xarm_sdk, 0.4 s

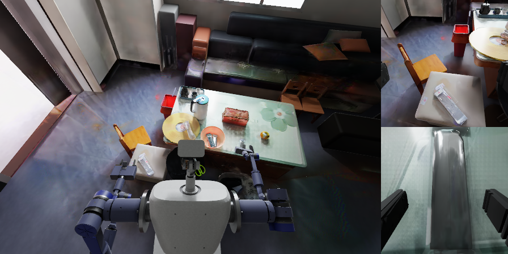R 640 -515 31, 64 -17 -75, -25 -97 0, 58. L 371 439 328, 93 2 -37, 0 -100 -4, 82. Camera -116 18 1504, 56 -2 -83, 0 -100 3
right.set_servo_cartesian([639.6, -515.1, 31.2, 180.0, -41.7, -14.8])
right.set_gripper_position(600)
left.set_servo_cartesian([371.1, 438.5, 327.9, -174.3, -67.9, -5.1])
left.set_gripper_position(849)

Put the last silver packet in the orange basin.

right.set_servo_cartesian([640.2, -514.6, 25.6, 179.8, -41.8, -14.2])
right.set_gripper_position(603)
left.set_servo_cartesian([371.1, 438.5, 327.9, -174.3, -68.0, -5.1])
